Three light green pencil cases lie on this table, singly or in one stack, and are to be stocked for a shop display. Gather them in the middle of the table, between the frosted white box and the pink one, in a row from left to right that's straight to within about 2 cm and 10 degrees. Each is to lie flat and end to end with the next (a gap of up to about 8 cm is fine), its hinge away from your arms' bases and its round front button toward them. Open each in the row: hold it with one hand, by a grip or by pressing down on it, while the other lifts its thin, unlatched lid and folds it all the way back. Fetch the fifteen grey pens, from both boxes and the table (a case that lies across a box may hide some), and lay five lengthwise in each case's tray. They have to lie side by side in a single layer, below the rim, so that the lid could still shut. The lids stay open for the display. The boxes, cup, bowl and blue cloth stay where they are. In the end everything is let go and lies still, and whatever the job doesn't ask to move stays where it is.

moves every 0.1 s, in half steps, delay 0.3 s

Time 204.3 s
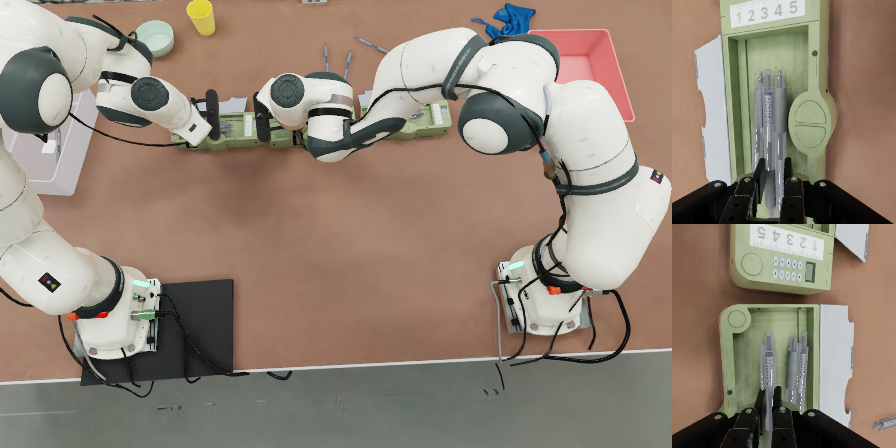C570 R475768422495593537489462592010e571645357 L406767420498593537504537407020e386617341

hold
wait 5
R496508502 L500504498
R492516500 L498508498
R494518504500500500514 L500510502500498500514
R494518506500500500512 L500510508500498500512
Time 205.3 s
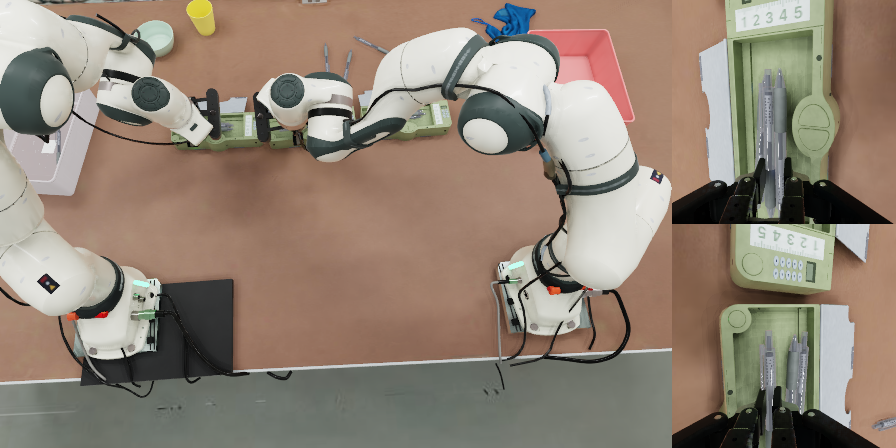C570 R475768422495593537489462592010e571645357 L407767421498593538504538407020e387617341

R493512512500500500512 L501510512500500500512
R495512512 L501508514
R497514518 L501506516
R499514526 L499506520
R500514532 L499506522
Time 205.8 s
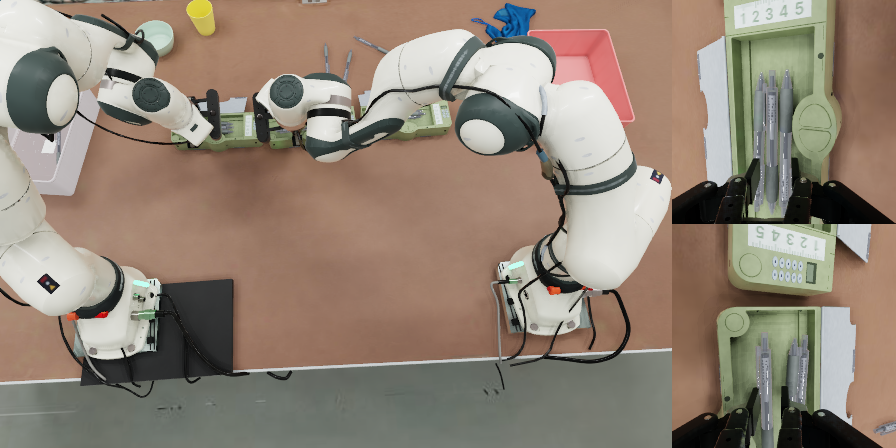C570 R474769423495593537489462592022e570647357 L407768421498593537505538407032e388618342

R500514536 L497506524
R503514528 L497506524
R503514516 L497508524
R506500504 L499508516
R506484496 L500506510
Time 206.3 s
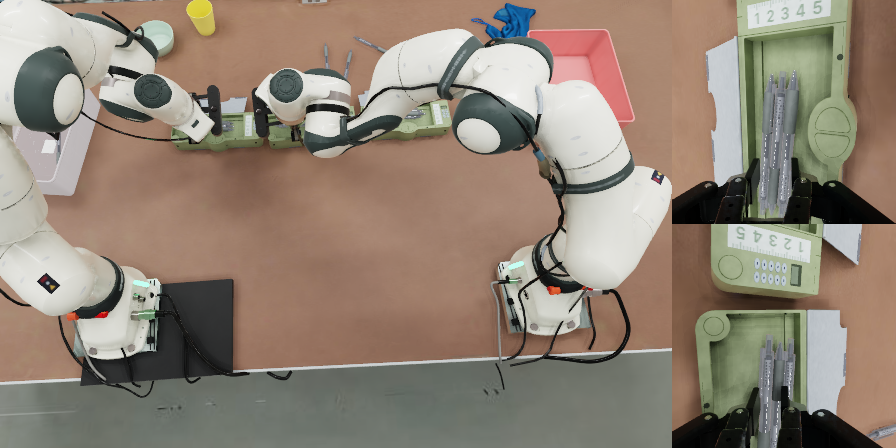C570 R473769428494593537489462592022e570649359 L407768425498592538505538408032e389619344

R506462492 L500492502
R509440488 L500478496
R534432494496504498500 L498456490
R562430497494504496500 L495436482
R596446499490504496500 L475426479496494510500
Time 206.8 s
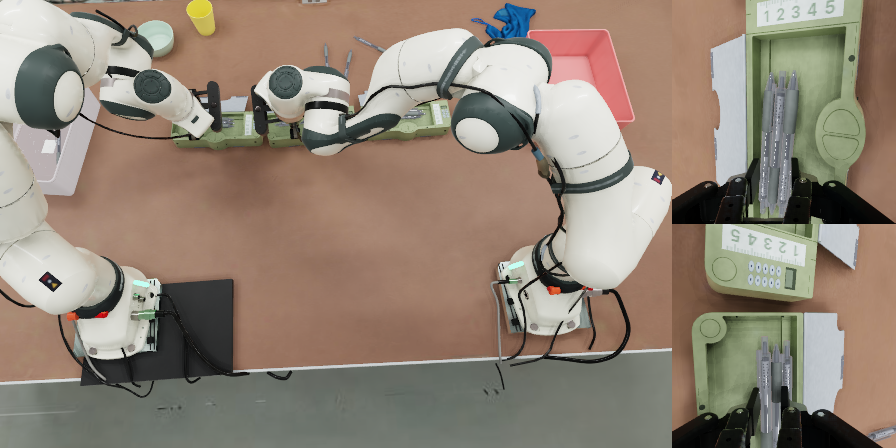C570 R472768428494593537489463592022e571648360 L407768428499592538505538408032e387619344

R620464498486504495500 L457420478493486514500
R629478492484504495500 L447426475489484517500
R629484488484504495500 L437436473485478513500
R627486484484504497500 L429446472481476511500
R623488482484504497500 L425454474480474507500
